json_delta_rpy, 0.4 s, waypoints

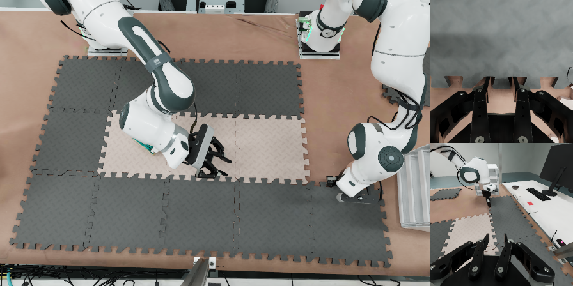R 677 68 231, 23 76 -61, 96 -29 0, 42. L 689 513 14, 3 1 -100, -3 -100 -1, 35. Camera 872 45 1041, -32 -2 -95, -2 100 -1

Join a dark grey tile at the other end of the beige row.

{"right": {"position": {"x": 0.0, "y": 0.1, "z": 0.2}, "rotation": {"roll": 0.0, "pitch": 0.1, "yaw": -0.1}}, "left": {"position": {"x": -5.1, "y": 0.2, "z": 56.9}, "rotation": {"roll": -0.1, "pitch": 1.1, "yaw": 0.5}, "grip": 0.48}}
